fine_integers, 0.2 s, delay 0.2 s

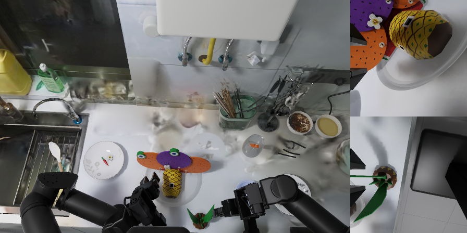R 231 -206 124, -8 42 -90, -19 88 43, 24. L 358 60 87, 73 -6 -68, -32 85 -42, 34. Camera 52 -26 1252, 45 0 -89, 5 -100 2
23060,-20589,12412,3210,-30127,-6756,2421,35796,5989,8721,-6156,22607,-3445,3399

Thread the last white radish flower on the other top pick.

23058,-20568,12413,3201,-30142,-6748,2366,36290,10389,8550,-9702,23254,-3902,3482
